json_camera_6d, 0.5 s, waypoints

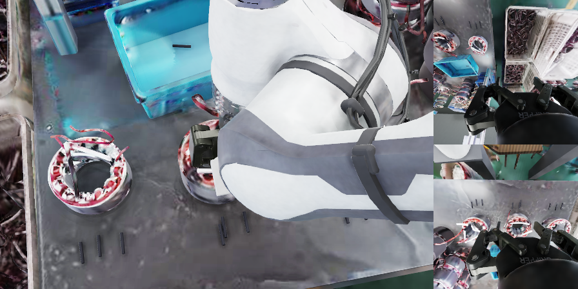R 44 25 746, 3 45 89, -98 18 -5, 88. L -410 -10 537, -9 0 100, -97 22 -9, 88. Camera 856, -3 -45 -89
{"right": {"position": [0.044, 0.025, 0.746], "rotation": [0.187, 0.873, -0.451, -0.982, 0.182, -0.054], "gripper": 0.088}, "left": {"position": [-0.410, -0.010, 0.537], "rotation": [0.219, 0.975, 0.024, -0.972, 0.220, -0.088], "gripper": 0.088}}

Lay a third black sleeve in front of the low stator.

{"right": {"position": [0.044, 0.027, 0.747], "rotation": [0.187, 0.876, -0.445, -0.982, 0.181, -0.057], "gripper": 0.088}, "left": {"position": [-0.410, -0.010, 0.537], "rotation": [0.219, 0.976, 0.024, -0.972, 0.220, -0.088], "gripper": 0.088}}
